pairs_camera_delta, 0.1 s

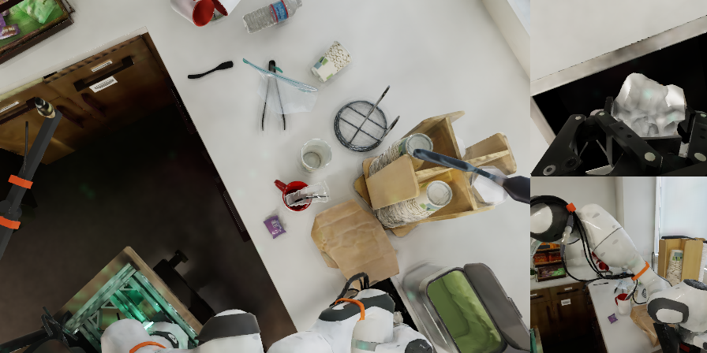R 337 444 1373, -1 15 99, -10 -98 15, 74. Camera 1460, -1 -14 -99

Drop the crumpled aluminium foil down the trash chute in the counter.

position x=+16 y=+2 z=+11 rotation rx=+0.2 ry=+0.5 rz=-0.1 grip=-40
